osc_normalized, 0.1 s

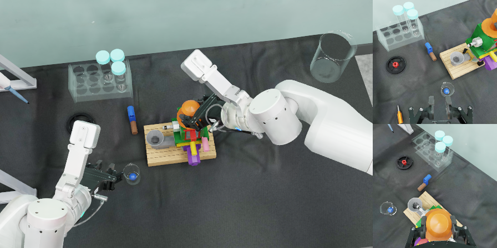R 551 6 196, 49 50 -71, 73 -69 1, 40. L 447 203 173, 66 -27 -71, -38 -92 -1, 19. Camera 86 69 1083, 44 -5 -90, -11 -99 0

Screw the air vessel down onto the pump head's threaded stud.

[-0.003, 0.002, -0.001, -0.004, -0.001, -0.108, -0.08, 0.000, 0.000, 0.000, 0.000, 0.000, 0.000, 0.46]
